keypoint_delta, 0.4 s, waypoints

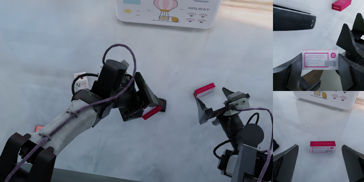R 231 955 415, -38 -2 92, 93 -2 38, 87. L 41 932 368, 67 68 32, 65 -73 19, 66. Camera 1033, 0 91 41, 100 0 0

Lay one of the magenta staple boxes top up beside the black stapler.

R501509501498501501507501502 L532498475433550529470473561
